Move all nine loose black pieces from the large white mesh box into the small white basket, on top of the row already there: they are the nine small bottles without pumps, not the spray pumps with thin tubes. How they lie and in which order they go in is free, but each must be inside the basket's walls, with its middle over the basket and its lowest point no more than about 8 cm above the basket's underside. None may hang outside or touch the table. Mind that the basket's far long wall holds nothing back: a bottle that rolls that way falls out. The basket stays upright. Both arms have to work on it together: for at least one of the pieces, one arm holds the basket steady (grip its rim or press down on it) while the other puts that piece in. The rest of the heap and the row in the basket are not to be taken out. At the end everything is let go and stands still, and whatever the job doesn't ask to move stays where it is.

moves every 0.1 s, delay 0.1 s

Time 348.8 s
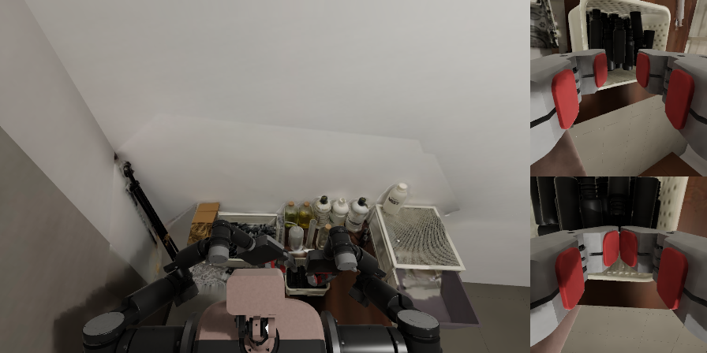C547 R549785359496600500600504500012e590727344 L518763364556583501583444498040e417715345

R500500499
hold
hold
hold
hold
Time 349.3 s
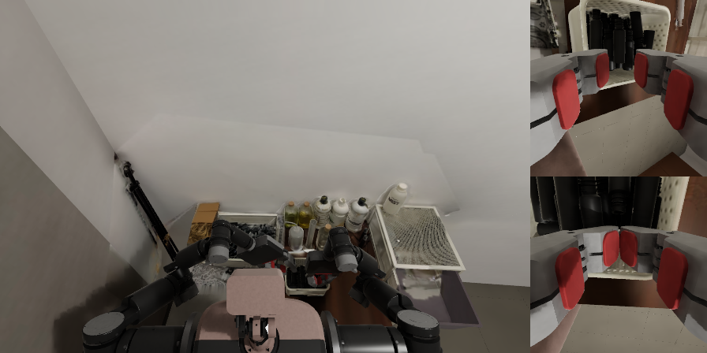C547 R549785358496600500600504500012e590727344 L518763364556583501583444498036e417715345

hold
hold
hold
hold
hold
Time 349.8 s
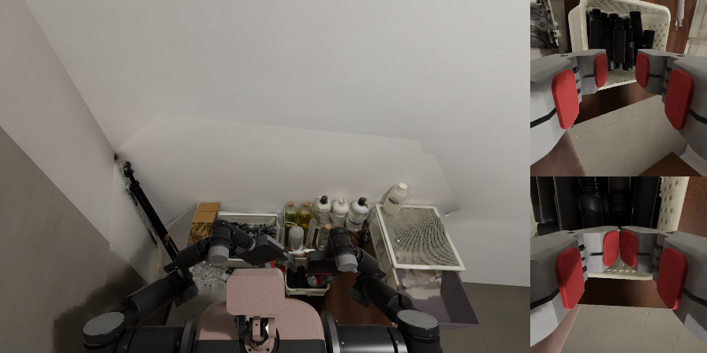C547 R549785358496600500600504500012e590727344 L518763364556583501583444498040e417715345

hold
hold
L500500500500500500506
hold
hold
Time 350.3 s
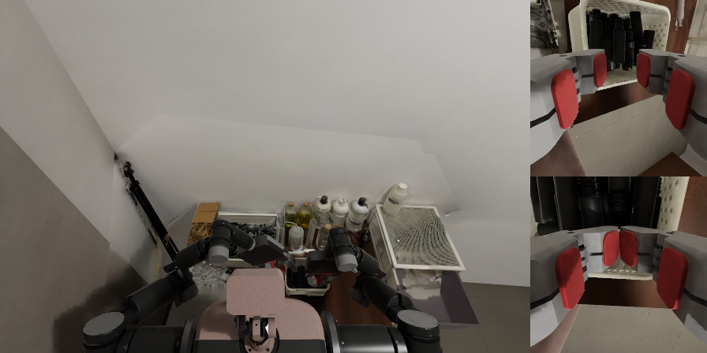C547 R549785358496600500600504500012e590727344 L518763364556583501583444498039e417715345

hold
L500500500500500500507
hold
hold
hold
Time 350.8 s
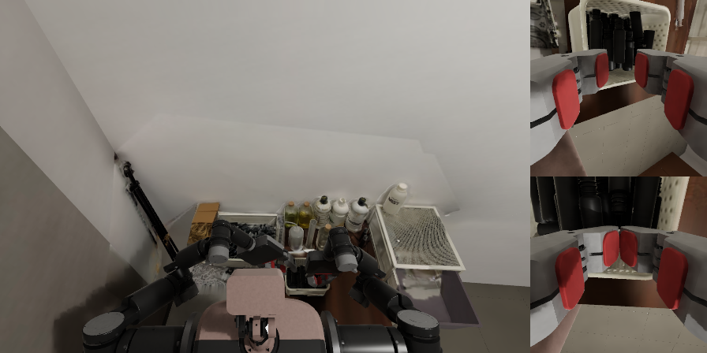C547 R549785358496600500600504500012e590727344 L518763364556583501583444498036e417715345

L500500500500500500506
hold
hold
hold
L500500500500500500506
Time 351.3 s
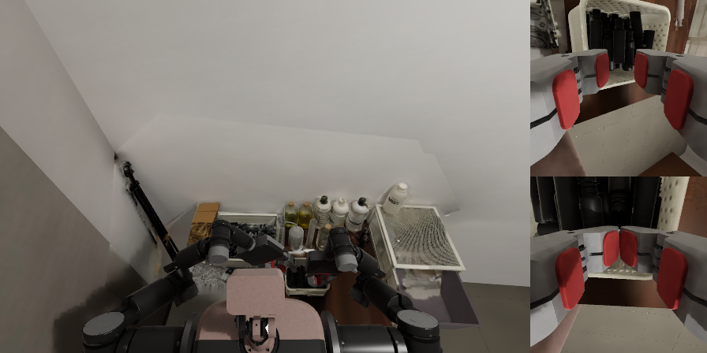C547 R549785358496600500600504500012e590727344 L518763364556583501583444498038e417715345

hold
hold
hold
L500500500500500500505
hold
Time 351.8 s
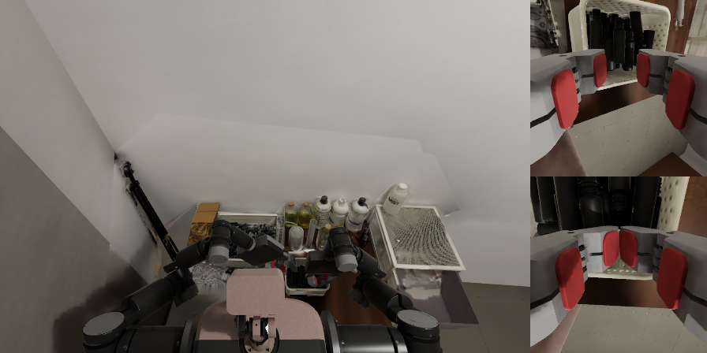C547 R549785358496600500600504500012e590727344 L518763364556583501583444498040e417715345

hold
L500500500500500500505
hold
hold
hold
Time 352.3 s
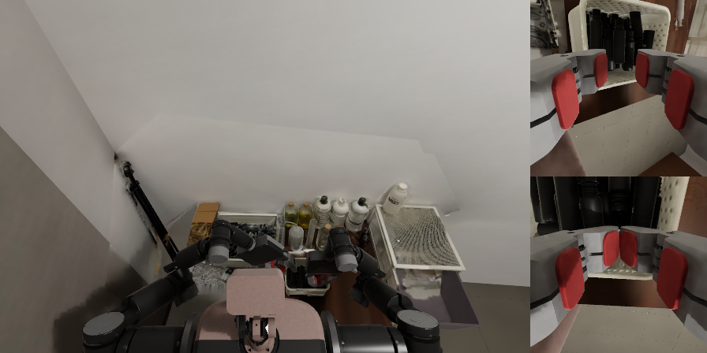C547 R549785358496600500600504500012e590727344 L518763364556583501583444498037e417715345

L500500500500500500505
hold
hold
hold
L500500500500500500506
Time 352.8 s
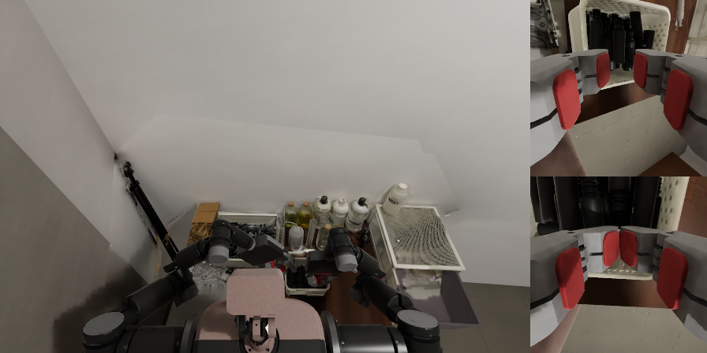C547 R549785358496600500600504500012e590727344 L518763364556583501583444498036e417715345

hold
hold
hold
L500500500500500500506
hold
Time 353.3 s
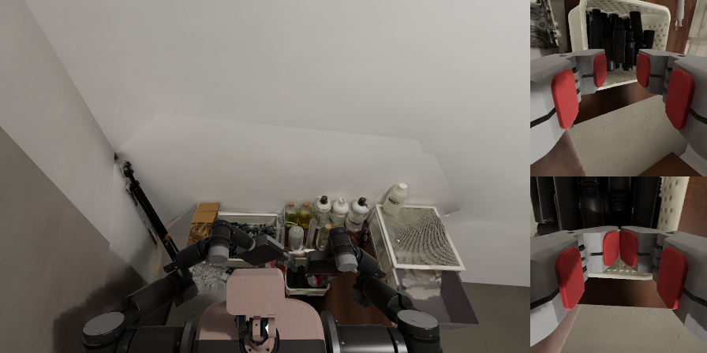C547 R549785358496600500600504500012e590727344 L518763364556583501583444498040e417715345

hold
hold
L500500500500500500506
hold
hold
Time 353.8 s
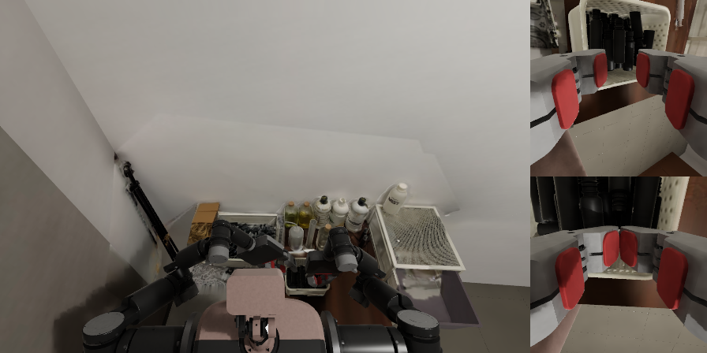C547 R549785358496600500600504500012e590727344 L518763364556583501583444498037e417715345

L500500500500500500505
hold
hold
hold
L500500500500500500507
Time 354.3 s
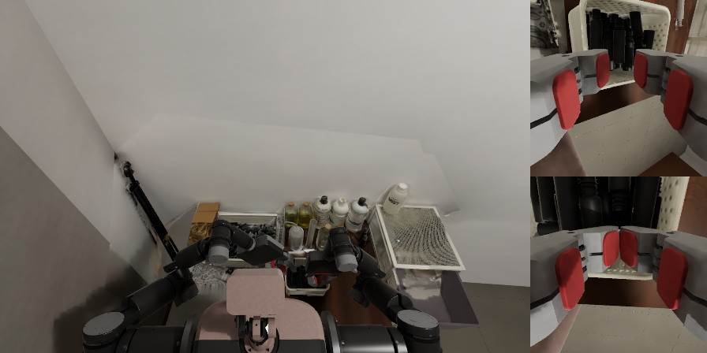C547 R549785358496600500600504500012e590727344 L518763364556583501583444498037e417715345

hold
hold
hold
L500500500500500500505
hold
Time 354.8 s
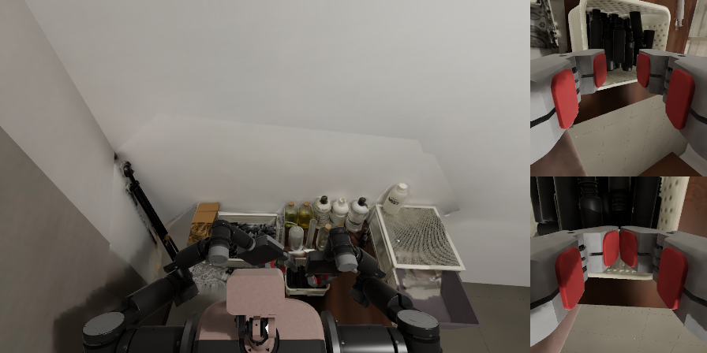C547 R549785358496600500600504500012e590727344 L518763364556583501583444498041e417715345

hold
hold
L500500500500500500506
R500494502500501498500
R500487505500501496500
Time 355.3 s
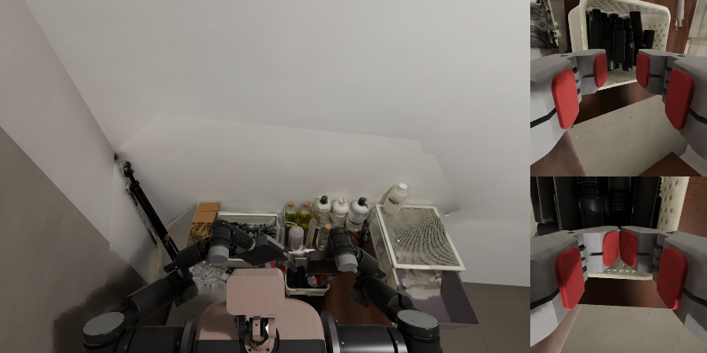C547 R549785358496600499600504500012e590726345 L518763364556583501583444498037e417715345

R499490513 L500500500500500500505
R498496519501501499500 L500500500
R499499522
R499500522
R500500518 L500500499500500500506
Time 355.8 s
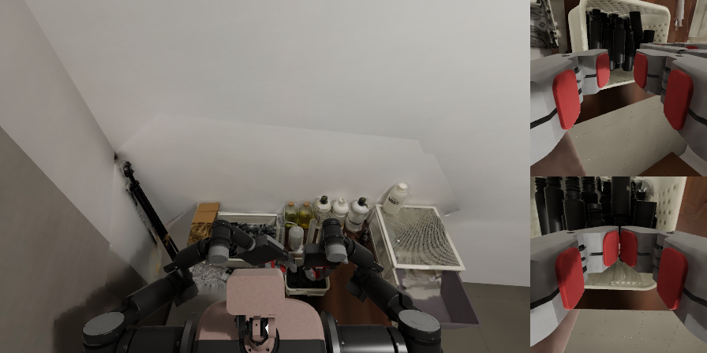C547 R548782365500600500600500500012e587721347 L518763364556583501583444498037e417715345

R500500514
R500500508
R500500502
L500500500500500500506
hold
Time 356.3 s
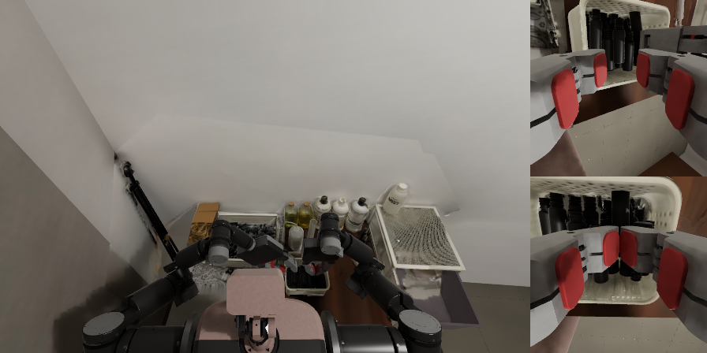C547 R548783370500600500600500499012e587718348 L518762364556583501583444498040e417715345

hold
hold
L500500500500500500507
hold
hold
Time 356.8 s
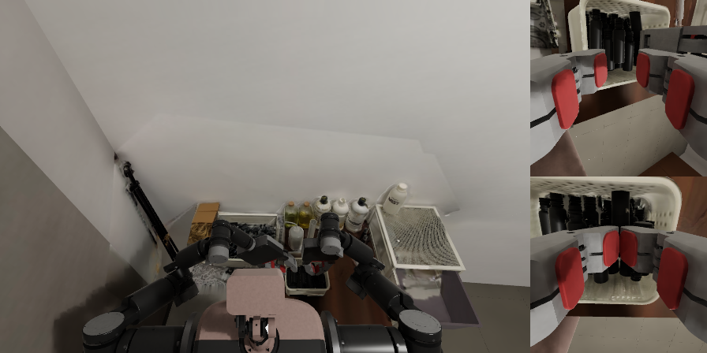C547 R548783370500600500600500499012e587718348 L518762364556583501583444498037e417715345

hold
L500500500500500500506
hold
R500501500
R500502500 L500500500500500500505
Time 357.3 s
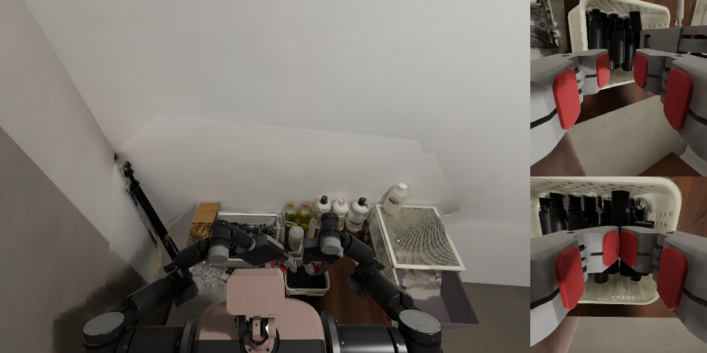C547 R548783370500600500600500499012e588718348 L518762364556583501583444498037e417715345

R500503500
R500503500
R500503500499499500500
R500502500 L500500501500500500507
R501501500
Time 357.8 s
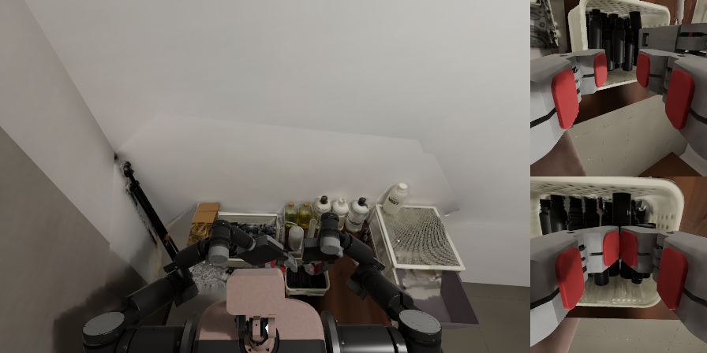C547 R548783371500600499600500500012e588719348 L518762364556583501583444498040e417715345

R500502499
R500503499
R500503499 L500500500500500500506
Re496505497
R500502499e495506497
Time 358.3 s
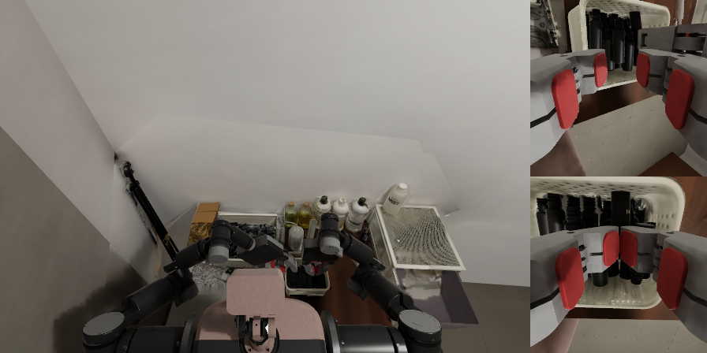C547 R548784370500600499600500500012e588719348 L518762364556583501583444498037e417715345

R499502499
R500502499
hold
hold
L500500500500500500506
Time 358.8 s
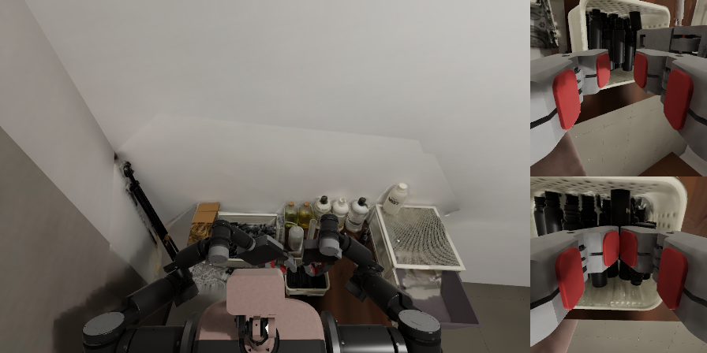C547 R548785370500600499600500500012e587721347 L518762364556583501583444498037e417715345

hold
hold
hold
L500501500500500500506
hold
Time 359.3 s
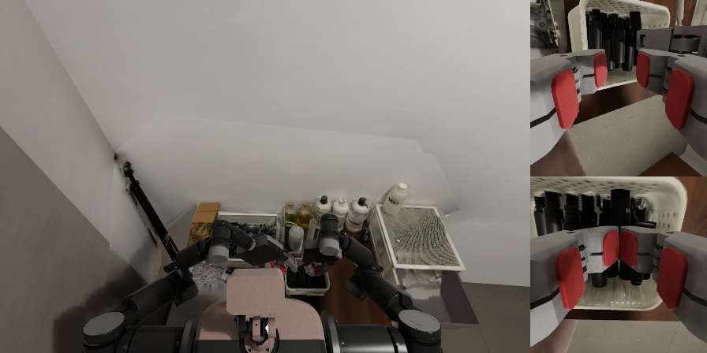C547 R548785370500600499600500500012e587721347 L518762364556583501583444498040e417715345

hold
hold
L500500500500500500507
hold
hold
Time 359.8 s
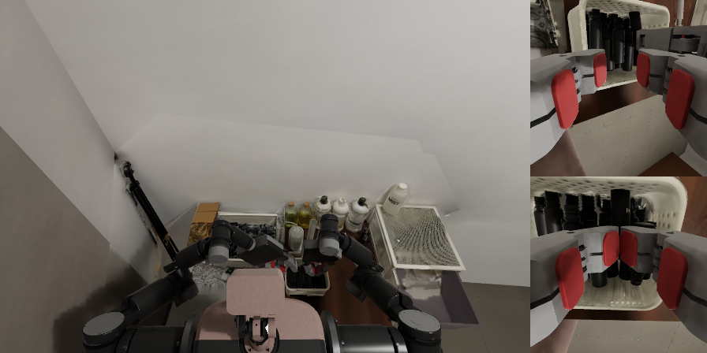C547 R548785370500600499600500500012e587721347 L518762364556583501583444498038e417715345

hold
L500500500500500500506
hold
hold
hold
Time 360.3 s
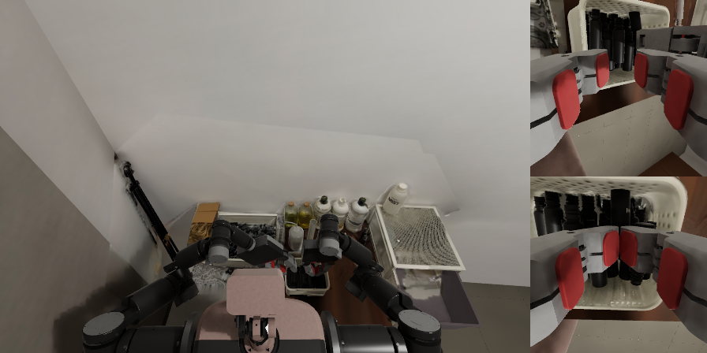C547 R548785370500600499600500500012e587721347 L518762364556583501583444498036e417715345

L500500500500500500505
hold
hold
hold
hold
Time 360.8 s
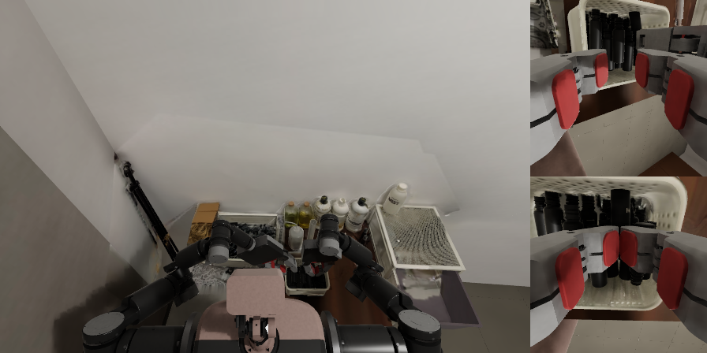C547 R548785370500600499600500500012e587721347 L518762364556583501583444498039e417715345

hold
hold
L500500500500500500506
hold
hold
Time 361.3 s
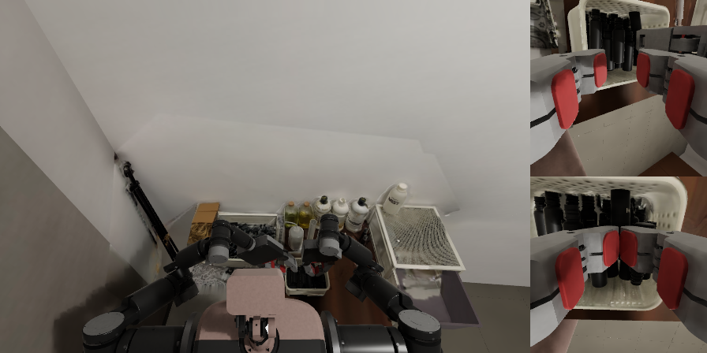C547 R548785370500600499600500500012e587721347 L518762364556583501583444498038e417715345

hold
L500500500500500500506
hold
hold
hold
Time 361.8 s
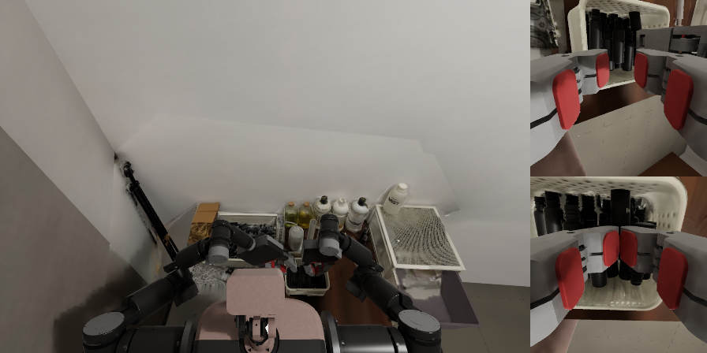C547 R548785370500600499600500500012e587721347 L518762364556583501583444498036e417715345

L500500500500500500505
hold
hold
hold
hold
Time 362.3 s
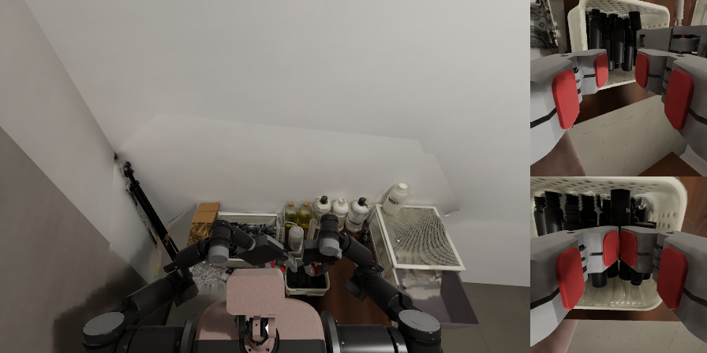C547 R548785370500600499600500500012e587721347 L518762364556583501583444498039e417715345

hold
hold
L500500500500500500505
hold
hold
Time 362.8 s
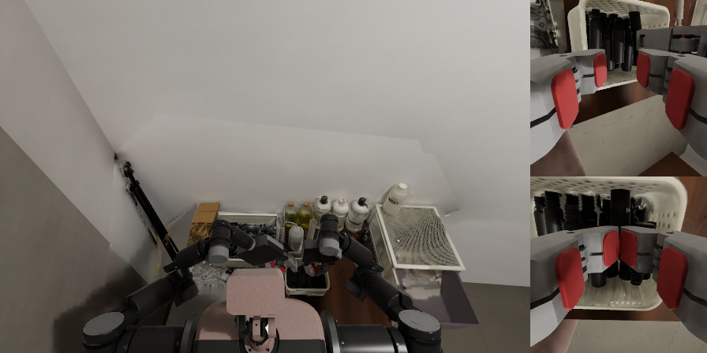C547 R548785370500600499600500500012e587721347 L518762364556583501583444498039e417715345

hold
L500500500500500500507
hold
hold
hold
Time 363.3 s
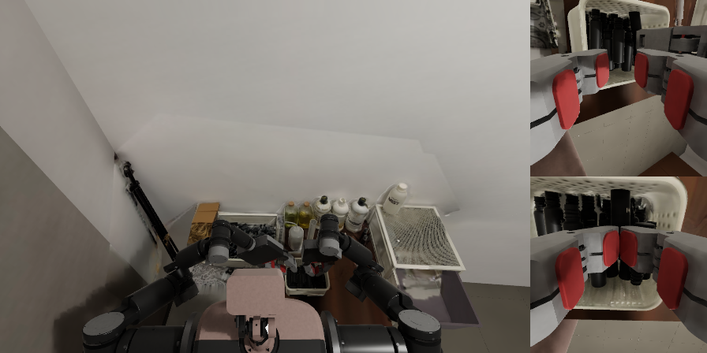C547 R548785370500600499600500500012e587721347 L518762364556583501583444498036e417715345

L500500500500500500506
hold
hold
hold
L500500500500500500505
